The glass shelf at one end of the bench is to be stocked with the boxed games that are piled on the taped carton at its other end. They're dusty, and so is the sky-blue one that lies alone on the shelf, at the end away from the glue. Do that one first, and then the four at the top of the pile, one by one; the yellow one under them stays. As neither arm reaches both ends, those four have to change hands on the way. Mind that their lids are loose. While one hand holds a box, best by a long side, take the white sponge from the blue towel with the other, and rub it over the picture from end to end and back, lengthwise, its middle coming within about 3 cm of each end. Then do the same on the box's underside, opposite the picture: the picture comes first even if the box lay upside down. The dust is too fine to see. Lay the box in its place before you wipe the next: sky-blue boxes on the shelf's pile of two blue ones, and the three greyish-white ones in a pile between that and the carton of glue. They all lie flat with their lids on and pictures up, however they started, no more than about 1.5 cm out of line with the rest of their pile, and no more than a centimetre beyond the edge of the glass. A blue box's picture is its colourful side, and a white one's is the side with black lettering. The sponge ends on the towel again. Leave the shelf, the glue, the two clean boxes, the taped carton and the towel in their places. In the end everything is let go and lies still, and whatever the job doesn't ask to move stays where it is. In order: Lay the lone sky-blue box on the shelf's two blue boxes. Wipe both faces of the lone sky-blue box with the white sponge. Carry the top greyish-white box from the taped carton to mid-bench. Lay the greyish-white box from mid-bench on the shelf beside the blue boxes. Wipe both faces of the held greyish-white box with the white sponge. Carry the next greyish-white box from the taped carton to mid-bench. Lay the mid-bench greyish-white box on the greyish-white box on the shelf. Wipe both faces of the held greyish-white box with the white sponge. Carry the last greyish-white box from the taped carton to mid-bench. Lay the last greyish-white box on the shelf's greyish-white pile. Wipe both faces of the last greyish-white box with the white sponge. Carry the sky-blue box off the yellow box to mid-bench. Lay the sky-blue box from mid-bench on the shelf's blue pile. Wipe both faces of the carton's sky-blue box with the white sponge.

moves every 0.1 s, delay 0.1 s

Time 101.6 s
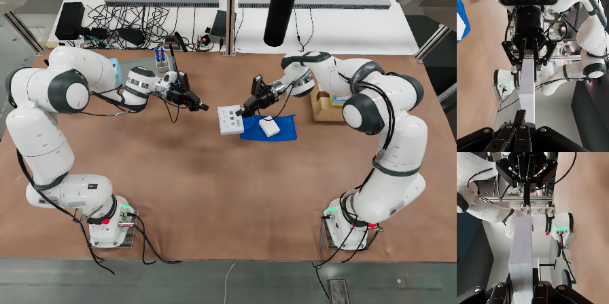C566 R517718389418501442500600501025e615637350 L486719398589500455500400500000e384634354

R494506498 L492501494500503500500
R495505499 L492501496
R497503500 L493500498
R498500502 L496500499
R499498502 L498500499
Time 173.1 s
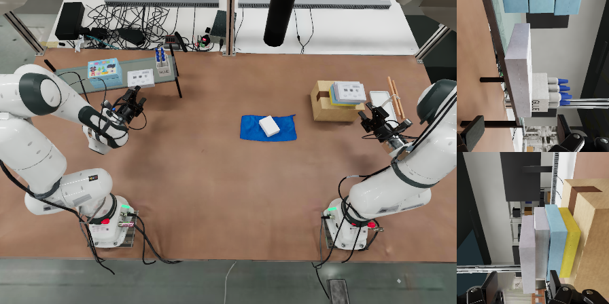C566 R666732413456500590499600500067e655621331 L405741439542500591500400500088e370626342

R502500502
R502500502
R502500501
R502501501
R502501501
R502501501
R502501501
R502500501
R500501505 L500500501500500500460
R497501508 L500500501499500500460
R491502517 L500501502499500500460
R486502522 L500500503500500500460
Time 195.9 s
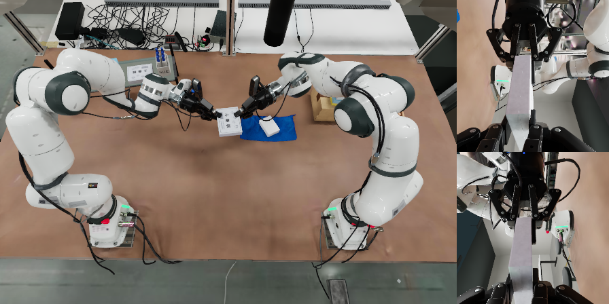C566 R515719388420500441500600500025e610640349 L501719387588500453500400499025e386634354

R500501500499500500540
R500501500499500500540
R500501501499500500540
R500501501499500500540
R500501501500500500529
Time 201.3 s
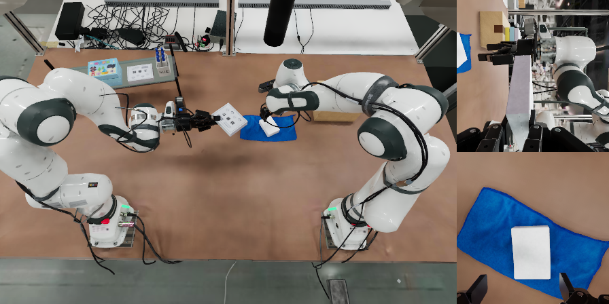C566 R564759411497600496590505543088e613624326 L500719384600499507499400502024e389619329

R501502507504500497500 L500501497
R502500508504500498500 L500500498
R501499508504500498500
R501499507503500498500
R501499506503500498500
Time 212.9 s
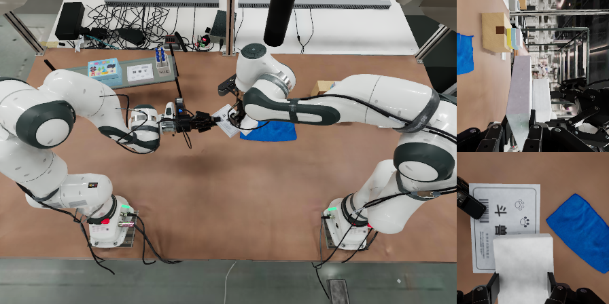C566 R524711378500600498575502567059e621617312 L500719383600500508500400500024e390619327

R500502501
R501501502
R502500502
R502500503
R502500503
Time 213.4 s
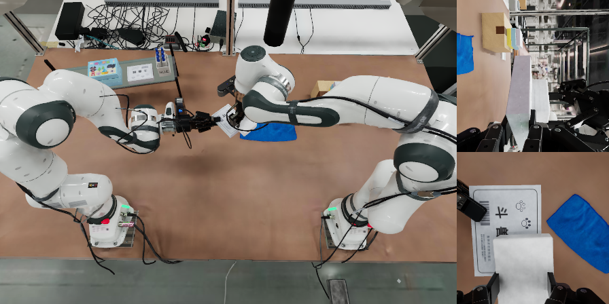C566 R523712377499600499576501565059e621617312 L500719383600500508500400500024e390619327

R501500503
R501501504
R496501509501501499490
R491502514
R485502522
R479501530
R475501535
R474501537 L501499498
R474502536 L501499498
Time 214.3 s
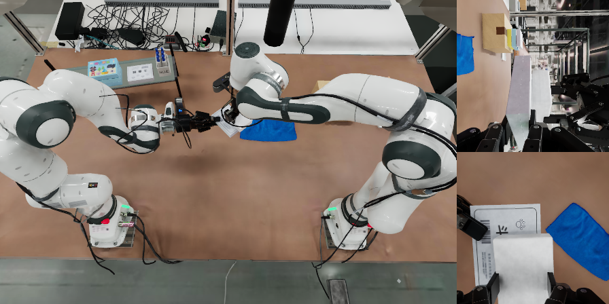C566 R518712384499600501577500564059e616619315 L500719383600500508500400500024e390619327

R474502536 L501499498
R474502534 L501499498
R474502534 L501499498
R478502529 L501499498
R481502525 L501499498
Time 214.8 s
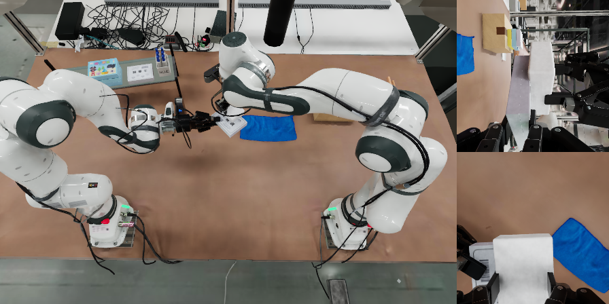C566 R510712394500600501578499563059e606625321 L500719383600500508500400501024e390619327

R488501516 L501499498
R494501509 L501499498
R503501498 L501499498
R511501490 L501499498
R518501482 L501499498
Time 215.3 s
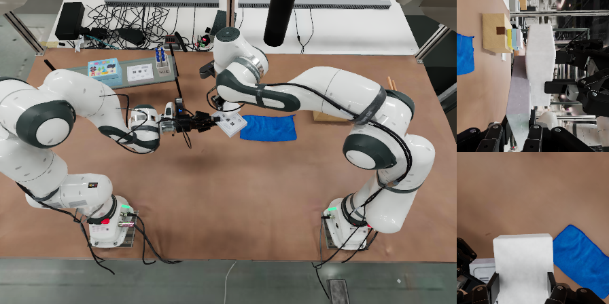C566 R507713398500600501578499563059e602628323 L500719383600500508500400501024e390619327

R525501474
R531501469
R535501464 L497499504
R536501463 L496499506
R535502465 L495500506
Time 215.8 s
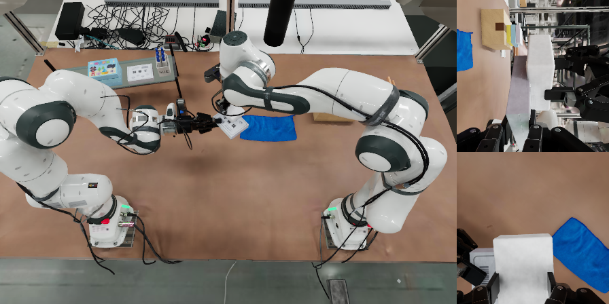C566 R512712392499600500577501564059e607624320 L501719381600500507500400501024e390619327

R530501471 L495500506
R527501475 L495500506
R523501479 L495500506
R520501482 L495499506
R519501485 L496499506
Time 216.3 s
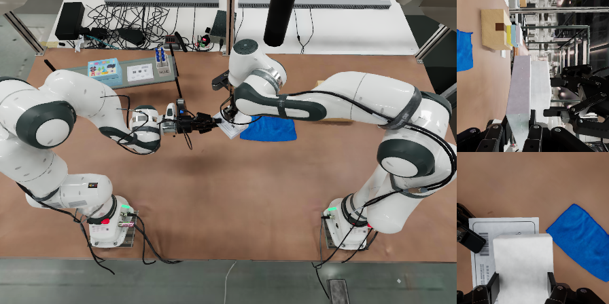C566 R518712384499600499577501564059e615620315 L501719382600500507500400501024e390619327

R518501486 L497499505
R515501489 L497499503
R515500489 L498499503
R515500489 L498499503
R515500489 L498499503
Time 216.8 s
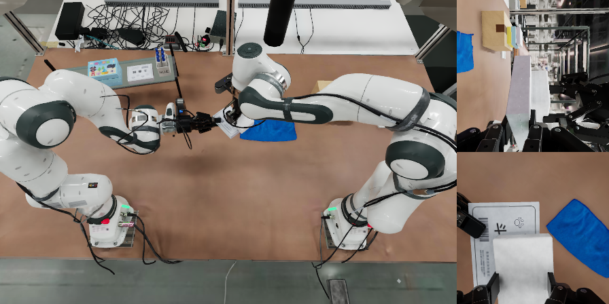C566 R521713381499600499577502564059e618618314 L501719382600500507500400501024e390619327

R514500491 L498499503
R512500493 L498499503
R511500494 L498499503
R510500495 L498499502
R509500495
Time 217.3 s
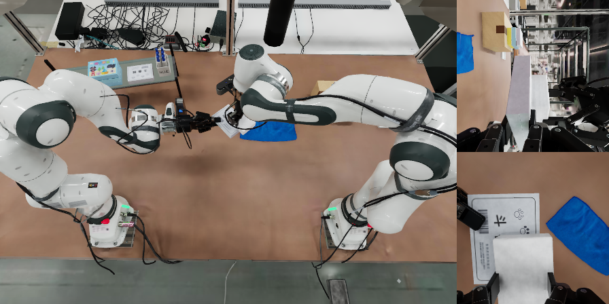C566 R522713379499600499577502564059e620618313 L500719383600500508500400501024e390619327

R509500495
R509500496
R508500496
R507500497
R505500499
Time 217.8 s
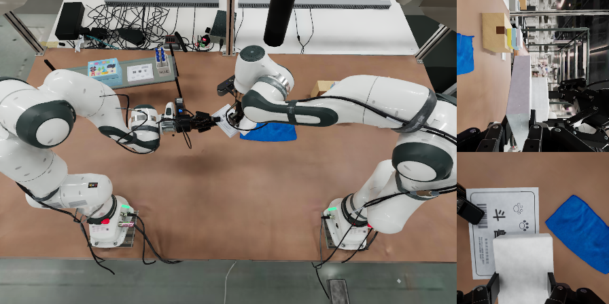C566 R523713378500600499576501564059e621617312 L500719383600500508500400500024e390619327

R504500500
R503500500
R503500500
R502500500
R502500500
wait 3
R501485500
R501470500
R501466500
R499456500500503500490 L500503499
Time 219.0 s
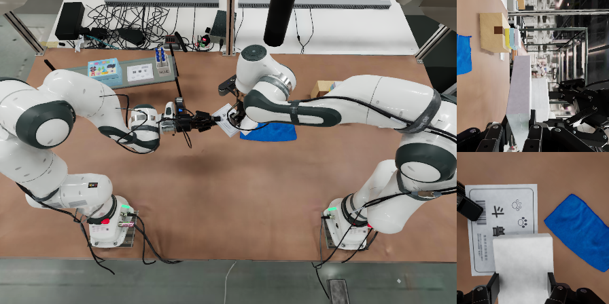C566 R524710378500600500576500565059e622617312 L500718383600499508499400500024e390619327

R496449501500506500490 L499505499
R495450501500507500490 L499506499
R492452501500511500490 L499506499488500501490
R490456500500515500490 L499506499476500500490
R488467499500518499490 L499506499456500498490
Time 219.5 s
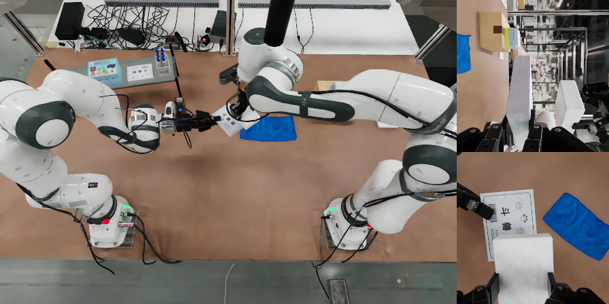C566 R524695377499600500582501557059e625616310 L500718383600499508498400504024e390619327

R487475498500520499490 L499506499440500496490
R486485498500521499490 L499506499430501495490
R485491499500521499490 L500506498426501495490
R484495500500521499490 L501507498424501495490
R483496500500520499490 L501507497423501495490
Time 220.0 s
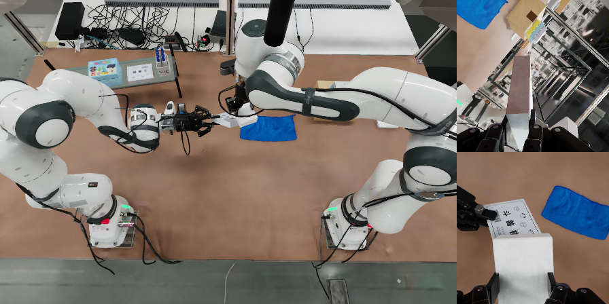C566 R522688374499600500594501534059e625616310 L500717383600498508493431572024e389619327

R482496500500520499490 L501507497423501495490
R482496500500520499490 L501508498422501495490
R482495500500521499490 L501509498422501495490
R482495500499521499490 L501509498422501495490
R483495500499521499490 L501510498422501495490
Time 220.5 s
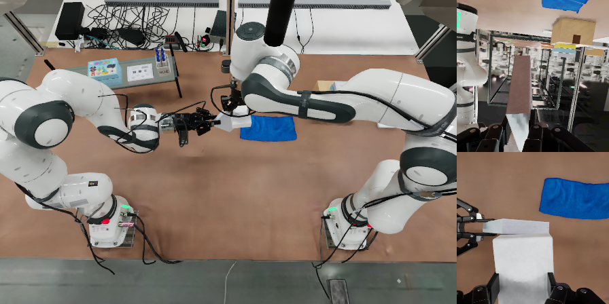C566 R518689372498600501600501507059e623616310 L500717383600498508492522597024e389619327

R482495500499521499490 L501510497422501495490
R482498499499521499490 L501511497421501495490
R482501499499521499490 L501511497421501495490
R482512498499520499490 L500511497434501496490
R482522499499520499490 L500512497446501497490
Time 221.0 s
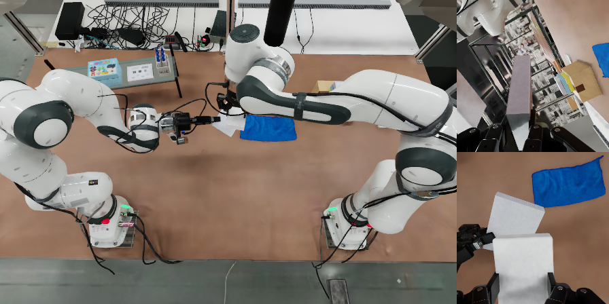C566 R515689370499600500598501479059e620617311 L500716383600498508499593537024e389619327

R481533499500520499490 L500512497466501499490
R481539500500518500490 L501511497480500500490
R484536500500515500490 L501511497490500501490
R487531501500511500490 L502511497494500501490
R490524502500508501490 L502510498495500501490
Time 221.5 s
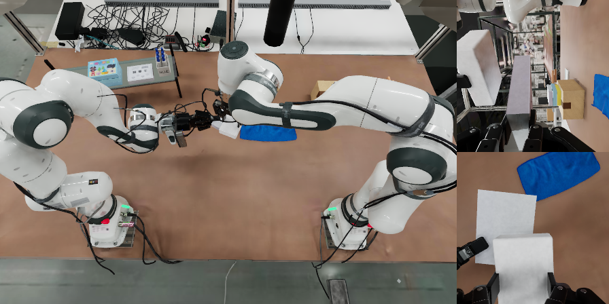C566 R511701368501600500590499456059e616619312 L500717383600498508501600504024e389619327

R491519502500506501490 L502510498495500501490
R491516502500505501490 L502510499496500501490
R492512502500504501490 L502510499496500501490
R491510503 L502510499496500501490
R491509503 L502510499496500501490
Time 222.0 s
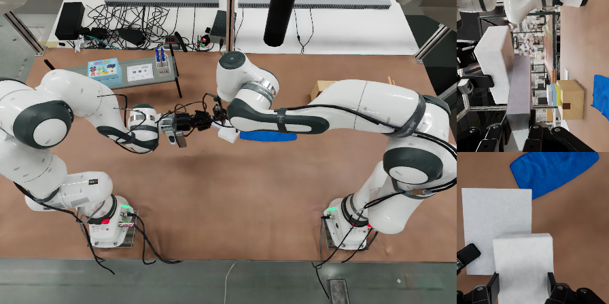C566 R511708368501600500586499450059e615619312 L500717383600498508501600503024e389619327

R492509503 L502510498496500501490
R492508503 L502510498496500501490
R492508503 L502509499497500501490
R492508504 L502507499497500501490
R492507504 L503506500
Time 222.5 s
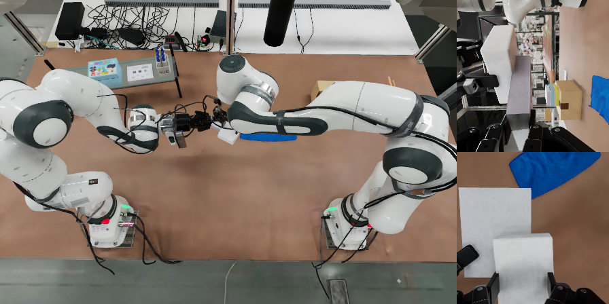C566 R511711368500600500586500449059e615619312 L499718383600499508501600502024e389619327

R492506504 L503505500
R493505504 L503504500
R493504504 L503504500
R493504504 L503503499
R493503504 L504503499
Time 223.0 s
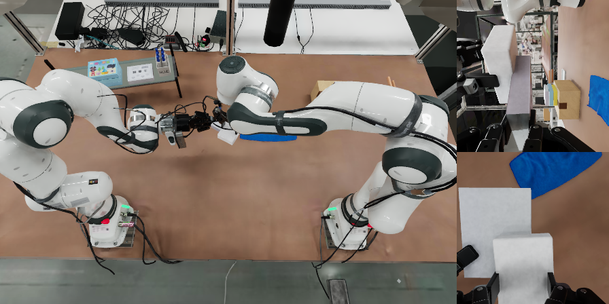C566 R510712368500600500586500449059e614619312 L499718383600500508500600502024e388619327

R493503504 L504503499
R494503503 L504503499
R494503503 L504502499
R494503503 L504502499
R494503503 L504502499
R494503504 L504502499
R494502503 L504502499
R494501503 L504501500
R494500503 L504500501
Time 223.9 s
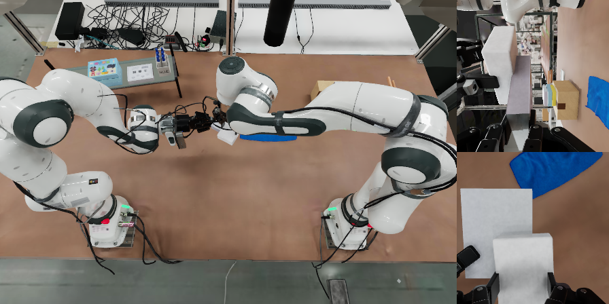C566 R510712368500600500586500449059e614619313 L499719382600501508499600501024e388619328

R494500503 L503499501
R494499503 L503498502
R494499503 L503498502
R494499503 L503498502
R494499503 L503498502
R494499503 L503498502
R495499503 L503498502
R496499502 L502498502
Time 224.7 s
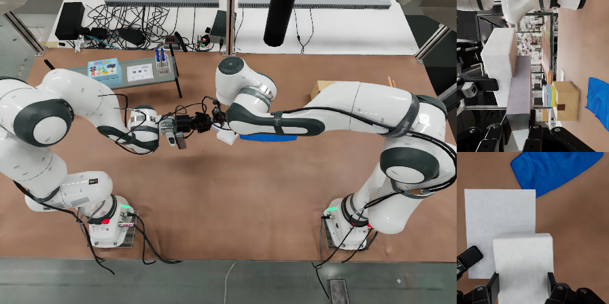C566 R509712368500600501586500449059e613620313 L500719382600500508500600500024e388619328

R498500501 L502499502
L501499502
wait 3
R502500499
R502500499
R502500499
R501500498
R501500498
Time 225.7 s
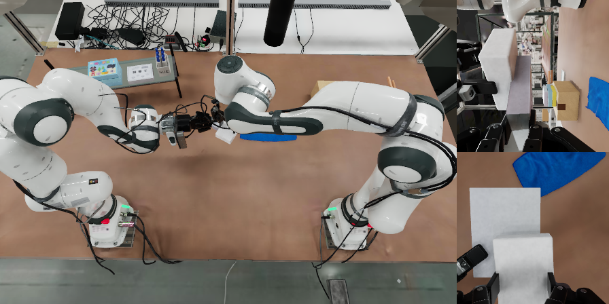C566 R508712369500600501586501449059e613620313 L500719383600500508500600500024e388619329

R501500498
R501501498
R501501499499501500490
R503502505499502500490
R506502510499503500490
R512503519
R517503527
R522503532 L500501497
R524504534 L500501497
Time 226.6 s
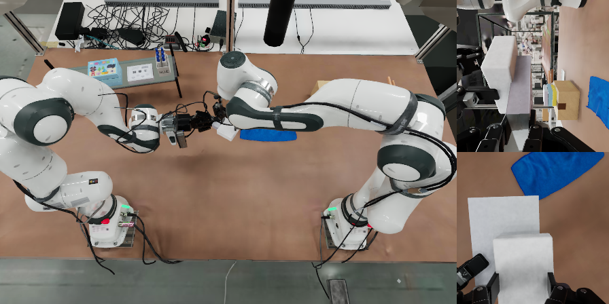C566 R511712373499600500584501446059e613620314 L500719383600500509500600500024e388619329

R525504534 L500500497
R526503534 L500500497
R525503533 L500500497
R525503532 L500500498
R522503528 L499500498
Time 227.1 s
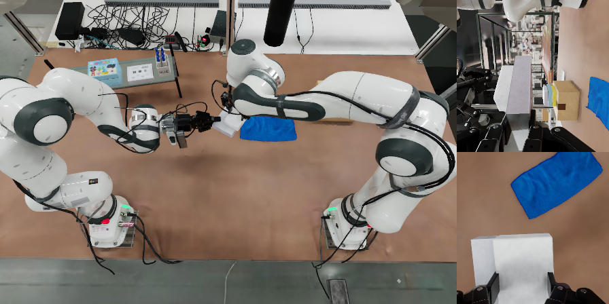C566 R518712385499600500583501445059e614620316 L500719383600500508500600499024e388619329

R519503524 L499500498
R512503514 L499500498
R506503506
R499503494
R495503486
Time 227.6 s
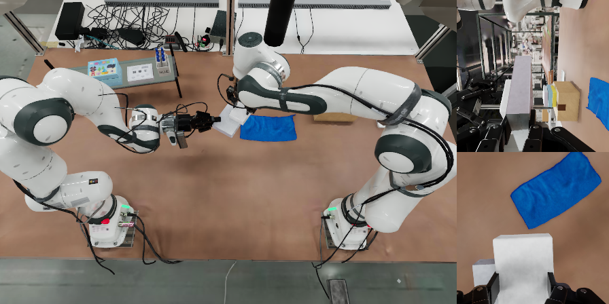C566 R522712391499600500583501445059e615620318 L501719383600500508500600499024e388619329

R489503477
R485502469
R482502463
R482502461 L498499502
R483502462 L498499502
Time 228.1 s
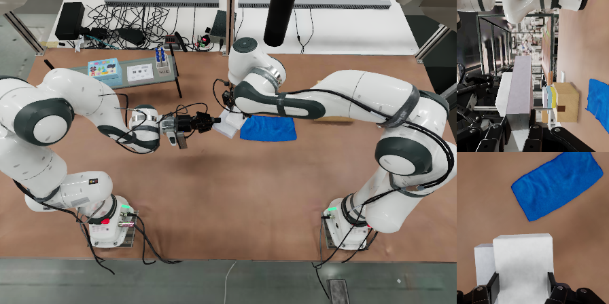C566 R518712385499600500584501446059e614620317 L501719382600500507500600499024e388619329

R485502465 L499499502
R490501472 L499499502
R492501477 L499499503
R494501480 L499499503
R495501482 L499499503
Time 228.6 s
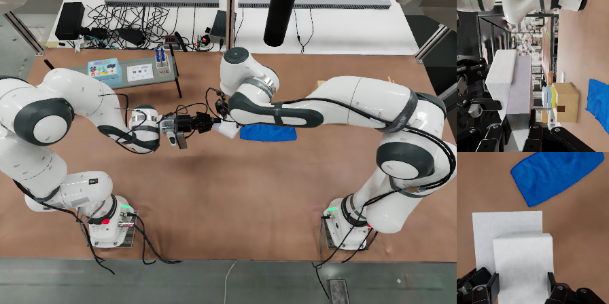C566 R512712375499600499584500446059e613620315 L501719382600500507500600499024e388619329

R496501483 L499499503
R496501485 L499499503
R498501488 L499499503
R498501489 L499499503
R498501489 L499499503
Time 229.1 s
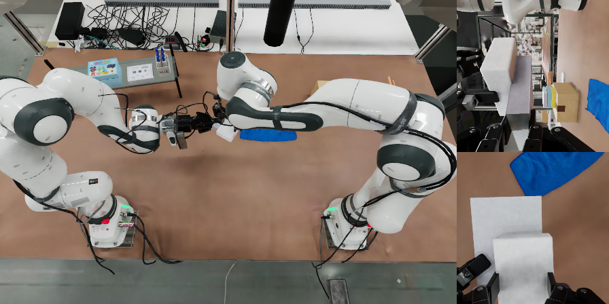C566 R509712371499600499584500446059e613620314 L501719382600500507500600499024e388619329

R497501489 L499499502
R498501490 L499499502
R499501492 L499499502
R500501494
R501501495
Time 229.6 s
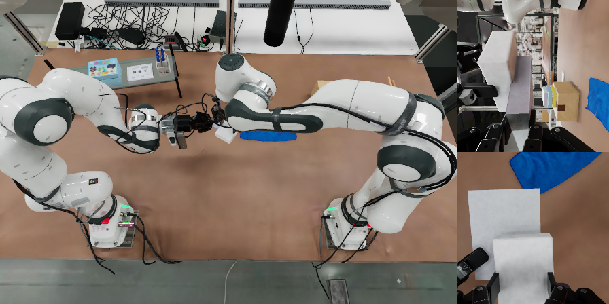C566 R508712370499600499584500446059e613620314 L500719382600500508500600500024e388619329

R501501495
R501501496
R502501497
R502501497
R502501498
R502501498
R502501498
R502501498
R502502498
R502502498
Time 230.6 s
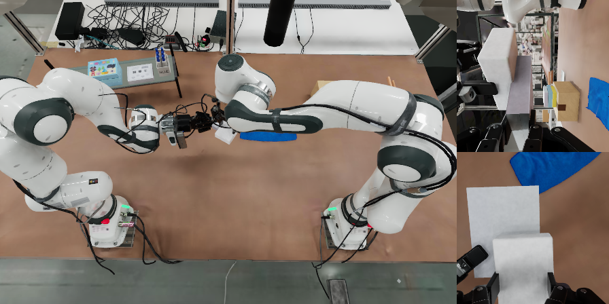C566 R508712369499600499584500446059e613620314 L500719383600500508500600500024e388619329

R502502498
R503502498
R503502499
R503502499
R503502500
R503501500
R503501500
R503494500
R503486500
R505471502
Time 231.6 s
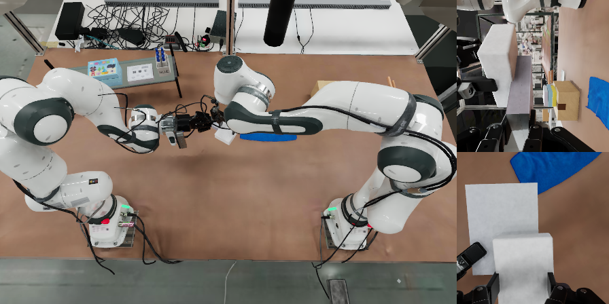C566 R508712368499600500584500446059e612620313 L500719383600500508500600500024e388619329

R506457503
R507451504 L500503499
R515448511501497500490 L500505498
R524450517501495500490 L499505498
R527458520501494500490 L499505498
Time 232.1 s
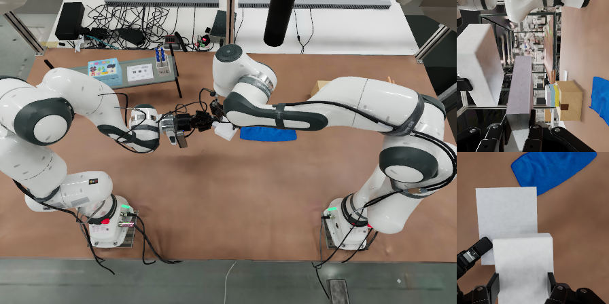C566 R508702369500600499585499447059e614620313 L500718383600498508502600500024e388619329

R535469527501491501490 L499505498507500502490
R540479531501489501490 L499505498515500503490
R544486532501488501490 L499505498521500504490
R548492532500488500490 L499505498532500505490
R550496530500487500490 L499505498540500505490
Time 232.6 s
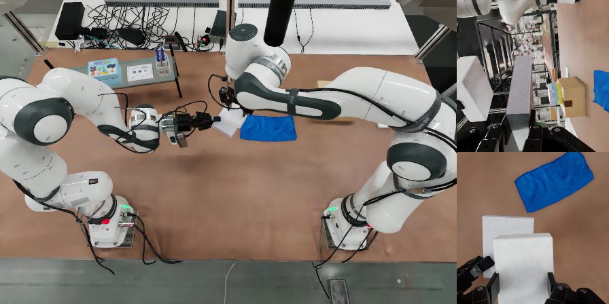C566 R519694380500600500590500456059e619618313 L500718383600498508500598518024e388619329

R551497529500487501490 L499505498547500506490
R539496520501490501490 L499505498534500505490
R538495520501490502490 L500505498535500505490
R538496522501489502490 L500505498539500506490
R543497526501488502490 L500505498547500506490
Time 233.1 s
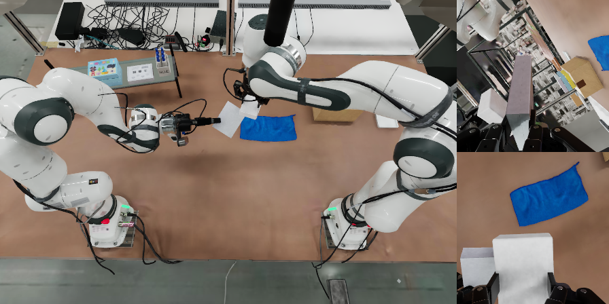C566 R531696388502600499594498465059e623617314 L500718383600498508497581559024e388619329

R535496521502490502490 L500505498535500505490
R536498522502490503490 L500504499536500505490
R537499523502489503490 L500504499539500506490
R542501526501487503490 L500504499546500506490
R545506528501486502490 L499504499550500506490
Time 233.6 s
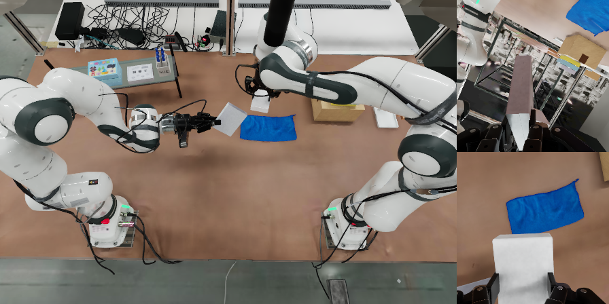C566 R542698396502600499597498476059e627616314 L500718383600498508494542591024e388619329

R545511528501485502490 L499504499551500507490
R542514526502485503490 L499504499551500507490
R537521522502484503490 L500504498551500507490
R534526518502484503490 L500504498552500507490
R531529515501484502490 L500504498551500506490
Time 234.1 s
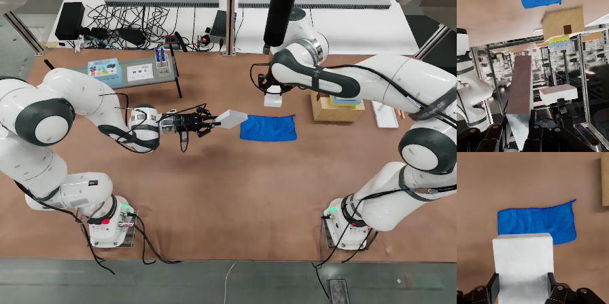C566 R555705407502600499600498492059e629616315 L500718383600498508492478597024e389619329

R525534512501484502490 L499504499551499506490
R520537510501485502490 L499504499551499506490
R515540510501485502490 L499504499551499506490
R511543508501486502490 L499504498551500507490
R508545507501487502490 L499503498551500507490
